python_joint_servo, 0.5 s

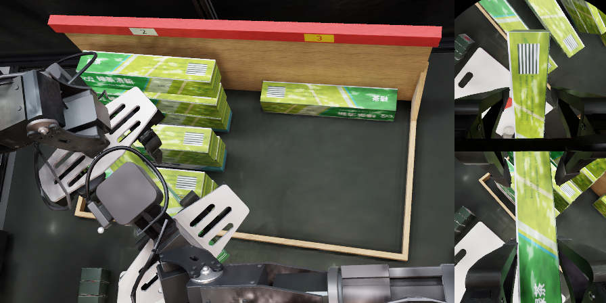R joints 4 1 6 -34 60 58, 81 -15 259, 45 44 -78, 71 -71 1, 33. L joints 17 19 -29 2 101 -117, 136 37 262, 0 -1 -100, 70 -71 1, 52. Camera -17 -214 850, 29 22 -93, 6 -98 -21
right.servo_j([0.066, 0.013, 0.108, -0.585, 1.042, 1.020])
right.gripper.move(0.033)
left.servo_j([0.293, 0.339, -0.511, 0.030, 1.754, -2.042])
left.gripper.move(0.052)

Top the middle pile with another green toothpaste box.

right.servo_j([0.065, 0.013, 0.108, -0.584, 1.042, 1.023])
right.gripper.move(0.022)
left.servo_j([0.294, 0.337, -0.497, 0.036, 1.749, -2.042])
left.gripper.move(0.024)
